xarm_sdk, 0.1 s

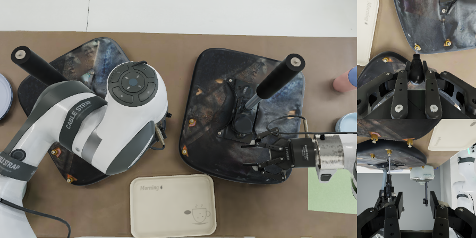R 449 -181 238, -7 91 -42, -100 -7 1, 45. L 545 76 227, -1 0 -100, 91 42 0, 26. Camera 450 15 874, 15 -1 -99, 1 -100 1
right.set_servo_cartesian([449.3, -181.1, 237.7, 179.1, 65.3, -86.8])
right.set_gripper_position(440)
left.set_servo_cartesian([544.9, 75.7, 226.6, -179.7, -0.4, 114.8])
left.set_gripper_position(252)

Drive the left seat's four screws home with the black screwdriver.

right.set_servo_cartesian([449.2, -181.1, 237.7, 179.0, 65.3, -86.9])
right.set_gripper_position(439)
left.set_servo_cartesian([544.9, 75.7, 226.3, -179.7, -0.4, 114.8])
left.set_gripper_position(0)
